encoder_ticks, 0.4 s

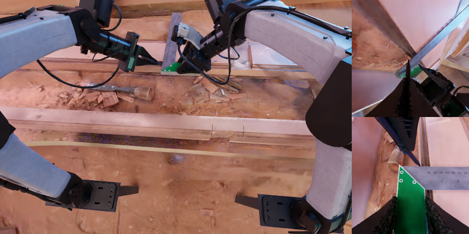R joints 30 129 110 -50 -42 -48, 390 40 122, -8 71 -69, 99 -2 -13, 40. L joints -10 106 78 -39 44 -76, 388 124 141, 16 -74 -66, 77 -32 55, 6. Camera 46 12 569, 36 7 -93, 8 -100 -4
2384,3510,3304,1483,1576,1503,40,1939,3252,2940,1607,2551,1187,6

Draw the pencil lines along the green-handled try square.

2374,3520,3296,1511,1637,1512,0,1928,3278,2948,1602,2572,1186,0
